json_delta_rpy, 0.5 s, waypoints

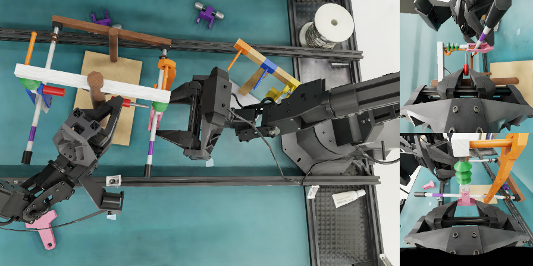R 3 -79 118, 12 88 -47, 99 -14 -1, 53. L 4 2 171, 78 -62 -10, -11 2 -99, 12. Camera -171 -3 758, 22 -22 -95, -3 -97 22

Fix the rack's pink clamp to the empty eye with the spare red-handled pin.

{"right": {"position": {"x": -0.8, "y": 1.1, "z": 11.1}, "rotation": {"roll": 0.0, "pitch": 0.3, "yaw": 0.1}, "grip": 0.51}, "left": {"position": {"x": -0.7, "y": -1.4, "z": 0.1}, "grip": 0.00}}
